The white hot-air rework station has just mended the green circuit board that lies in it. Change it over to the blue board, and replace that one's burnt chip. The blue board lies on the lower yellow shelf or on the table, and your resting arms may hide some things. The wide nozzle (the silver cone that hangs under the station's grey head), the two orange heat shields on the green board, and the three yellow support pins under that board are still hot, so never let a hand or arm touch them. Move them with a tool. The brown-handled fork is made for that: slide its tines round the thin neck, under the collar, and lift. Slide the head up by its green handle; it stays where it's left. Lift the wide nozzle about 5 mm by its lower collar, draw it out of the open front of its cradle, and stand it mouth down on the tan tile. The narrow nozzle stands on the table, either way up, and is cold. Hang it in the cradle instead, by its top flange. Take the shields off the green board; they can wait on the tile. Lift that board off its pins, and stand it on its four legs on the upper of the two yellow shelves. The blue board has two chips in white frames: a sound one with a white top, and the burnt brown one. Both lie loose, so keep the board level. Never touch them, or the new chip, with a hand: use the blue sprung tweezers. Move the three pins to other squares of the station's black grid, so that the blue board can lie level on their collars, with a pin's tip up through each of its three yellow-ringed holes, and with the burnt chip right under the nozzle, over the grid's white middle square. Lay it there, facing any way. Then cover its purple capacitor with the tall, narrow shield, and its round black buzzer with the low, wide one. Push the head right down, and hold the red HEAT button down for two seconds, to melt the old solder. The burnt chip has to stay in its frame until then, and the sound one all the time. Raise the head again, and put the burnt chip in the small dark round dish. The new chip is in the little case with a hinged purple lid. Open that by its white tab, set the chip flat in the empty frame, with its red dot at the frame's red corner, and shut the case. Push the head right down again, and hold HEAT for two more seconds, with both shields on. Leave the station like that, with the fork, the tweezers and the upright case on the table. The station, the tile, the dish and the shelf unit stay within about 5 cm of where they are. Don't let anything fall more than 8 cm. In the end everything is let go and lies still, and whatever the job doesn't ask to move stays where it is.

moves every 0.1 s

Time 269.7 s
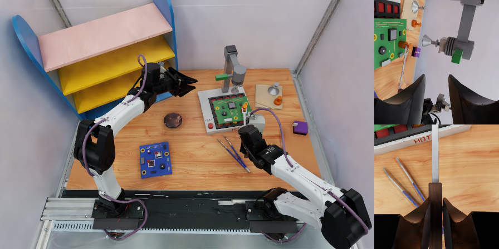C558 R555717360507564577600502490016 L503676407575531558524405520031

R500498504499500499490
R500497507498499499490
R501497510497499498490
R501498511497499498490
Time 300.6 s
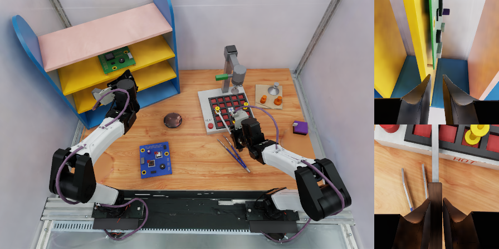C558 R546730372472566570593500537016 L435666414457512590495401511015

R498498507 L500508501
R499498504 L500508501
R500499502 L501507501
L501505501
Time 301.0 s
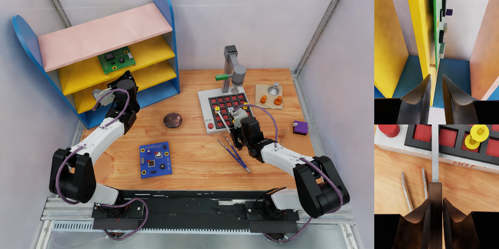C558 R545730373472565570593500537016 L434667413457513589494401512015

L501504501
L501503501
L500502501
L500502501
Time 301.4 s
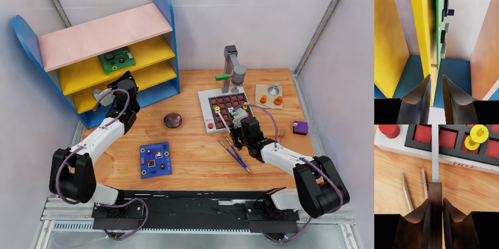C558 R545729373472565571593500537016 L434667413457514589493401512015

L500502501
L500502501
L500501501
L500501501
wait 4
R500495501501500500490
R500490501503500501490
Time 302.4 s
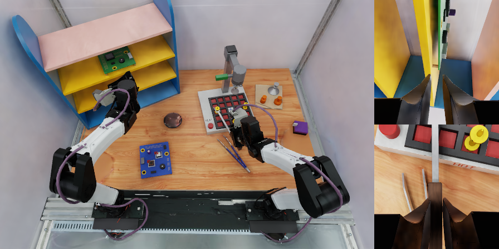C558 R545729373472565571593500537016 L435668414457514589493401513015

R500486502504500501490
R500483501505500502490
R500481502506500502490
R500480502506501502490
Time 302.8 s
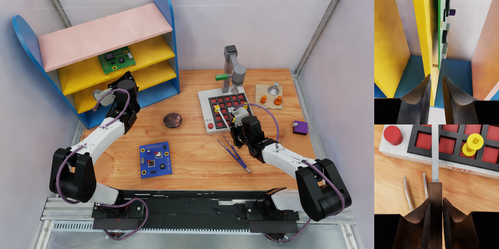C558 R545726374471562573593500537016 L435668414457514589493401513015

R501476504507504504490
R502471506508507505490
R500479515505514505490
R496488522501521505490
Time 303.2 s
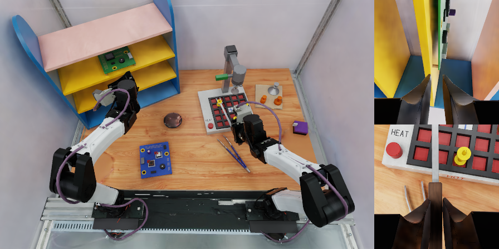C558 R545720377474556578595501531016 L435668414457514589493401513015

R490498526497524504490
R488506525495525504490
R488505525497522503490
R489501524499519501490
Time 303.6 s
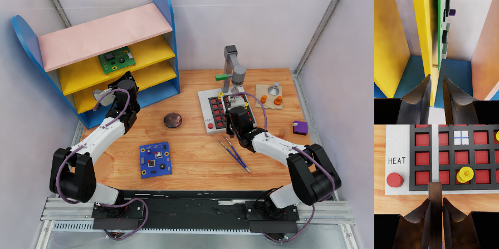C558 R540721386486558580599503515016 L435668414457514589493401513015

R492505516498513500490
R496510506496508499490
R501511497496505499490
R503509494496504499490
